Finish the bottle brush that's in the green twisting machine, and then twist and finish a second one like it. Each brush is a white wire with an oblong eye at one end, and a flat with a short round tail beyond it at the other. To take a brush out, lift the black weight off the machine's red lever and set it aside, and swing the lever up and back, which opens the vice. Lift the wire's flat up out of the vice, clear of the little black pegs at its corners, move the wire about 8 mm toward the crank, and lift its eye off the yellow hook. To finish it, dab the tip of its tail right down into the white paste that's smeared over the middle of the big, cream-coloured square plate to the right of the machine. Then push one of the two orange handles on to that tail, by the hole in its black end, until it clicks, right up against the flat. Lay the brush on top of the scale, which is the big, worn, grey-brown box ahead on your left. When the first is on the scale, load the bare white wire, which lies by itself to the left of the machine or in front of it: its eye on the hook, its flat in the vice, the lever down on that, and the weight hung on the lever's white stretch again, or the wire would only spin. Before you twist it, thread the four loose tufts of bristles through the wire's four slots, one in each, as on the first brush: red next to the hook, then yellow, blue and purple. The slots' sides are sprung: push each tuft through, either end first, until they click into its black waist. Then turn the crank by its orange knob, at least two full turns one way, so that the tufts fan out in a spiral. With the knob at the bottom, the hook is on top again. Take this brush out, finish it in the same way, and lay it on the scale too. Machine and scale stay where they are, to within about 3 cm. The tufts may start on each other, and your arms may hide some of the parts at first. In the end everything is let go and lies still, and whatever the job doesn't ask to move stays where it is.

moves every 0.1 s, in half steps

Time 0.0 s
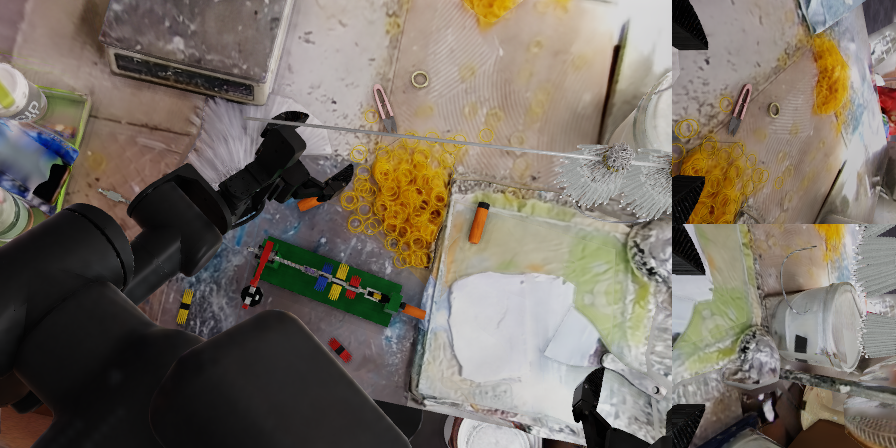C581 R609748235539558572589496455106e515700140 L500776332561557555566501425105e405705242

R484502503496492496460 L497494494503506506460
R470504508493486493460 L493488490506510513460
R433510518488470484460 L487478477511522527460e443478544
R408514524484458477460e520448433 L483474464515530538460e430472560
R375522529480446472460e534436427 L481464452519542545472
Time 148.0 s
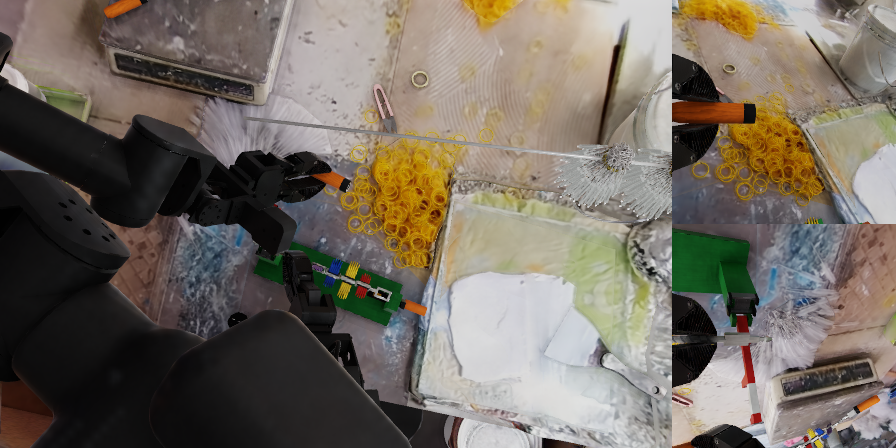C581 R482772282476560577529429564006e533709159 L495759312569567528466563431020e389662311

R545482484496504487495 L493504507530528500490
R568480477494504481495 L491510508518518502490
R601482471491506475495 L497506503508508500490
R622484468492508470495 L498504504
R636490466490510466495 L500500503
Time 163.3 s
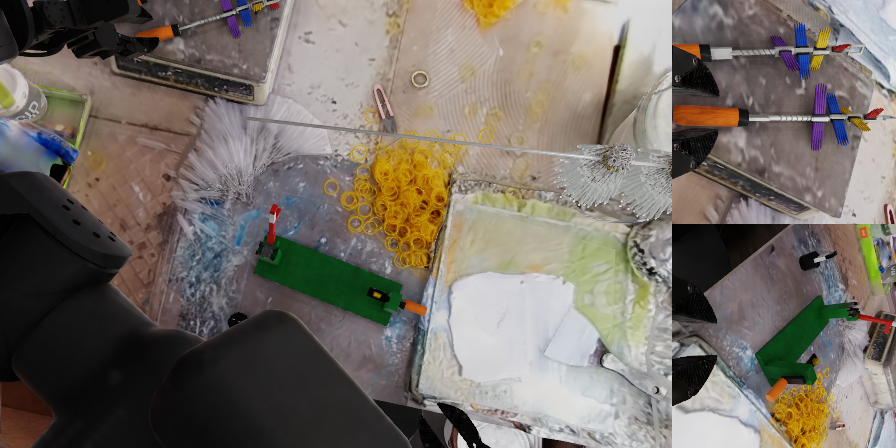C581 R539782219453558566581500558029e549681127 L420769376540584536529526408029e383642310

L488460487
L484444485
L484432482
L481420482
L484414482
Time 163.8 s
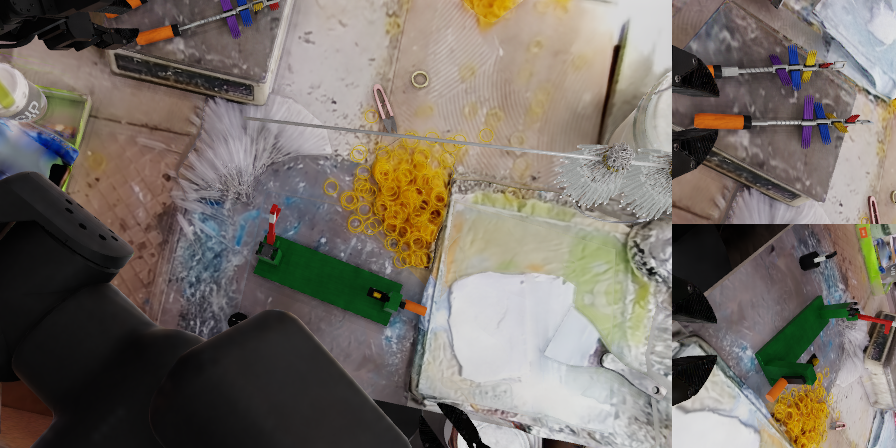C581 R539782219453558566581500558029e549681127 L416752373539584537529526408029e382626308

L487420485
L489428485
L492450488
L496466493
L500486494
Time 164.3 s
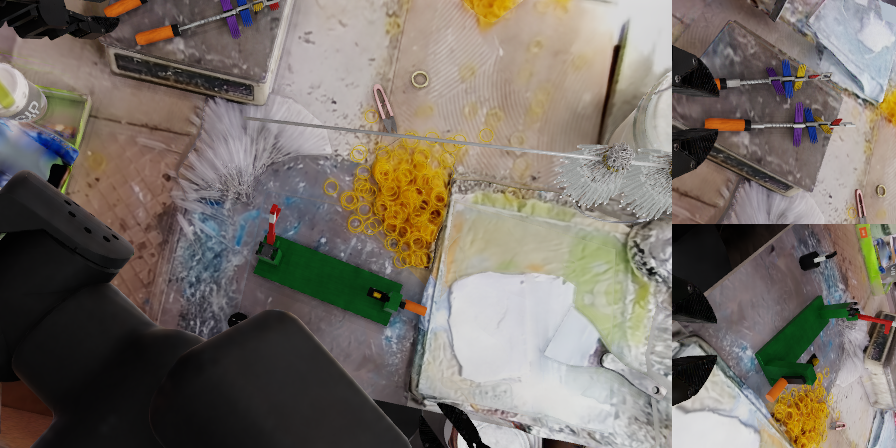C581 R539782219453558566581500558029e549681127 L414738370539585536529526408029e383612304

L500494500
hold
hold
hold
hold
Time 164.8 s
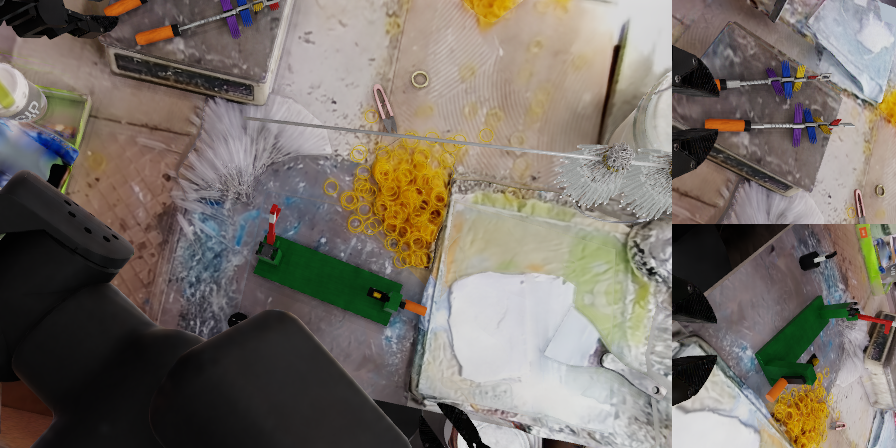C581 R539782219453558566581500558029e549681127 L414738370539585536529526408029e383612303

hold
hold
hold
hold
hold
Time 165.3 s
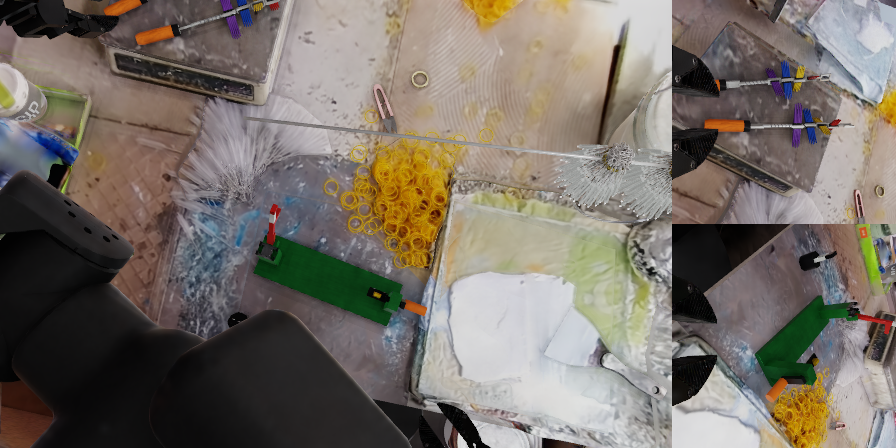C581 R539782219453558566581500558029e549681127 L414738370539584536529526408029e383612303

hold
hold
hold
hold
hold
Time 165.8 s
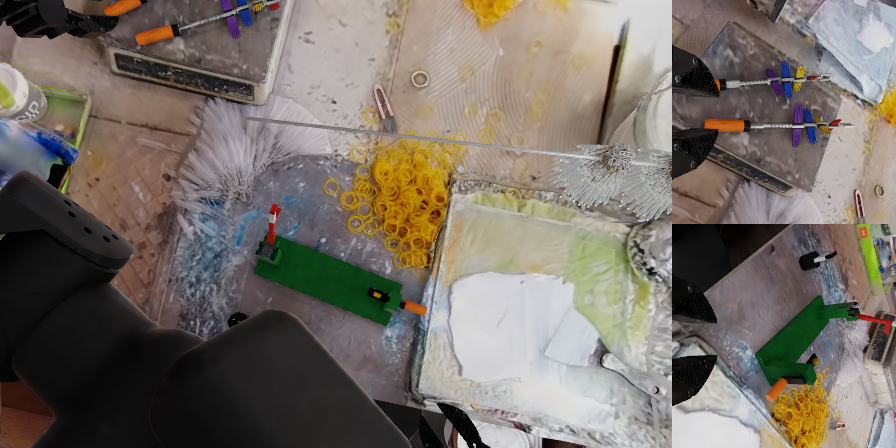C581 R539782219453558566581500558029e549681127 L414738370539585536529526408029e383612303

done
